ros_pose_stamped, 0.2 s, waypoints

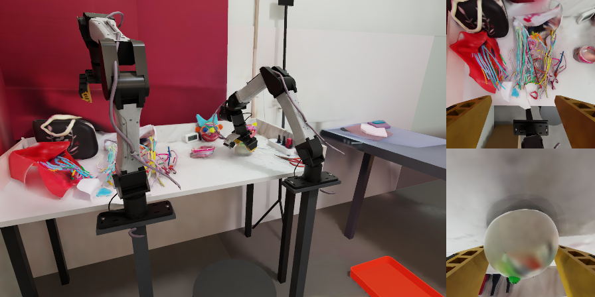R 398 -234 29, 9 -32 -94, 98 20 3, 88. L 274 355 315, 47 1 -88, -1 -100 -1, 94. Camera -696 323 452, 87 -35 -33, -37 -93 1
right_pose: {position: {x: 0.3981, y: -0.2340, z: 0.0285}, orientation: {x: 0.625, y: 0.762, z: -0.098, w: 0.140}}
right_gripper: {position: 0.0877}
left_pose: {position: {x: 0.2743, y: 0.3546, z: 0.3146}, orientation: {x: -0.971, y: 0.005, z: -0.241, w: 0.005}}
left_gripper: {position: 0.0940}

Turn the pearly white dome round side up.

right_pose: {position: {x: 0.3863, y: -0.2170, z: 0.0134}, orientation: {x: 0.626, y: 0.778, z: -0.045, w: 0.045}}
right_gripper: {position: 0.0849}
left_pose: {position: {x: 0.2743, y: 0.3546, z: 0.3147}, orientation: {x: -0.970, y: 0.005, z: -0.241, w: 0.005}}
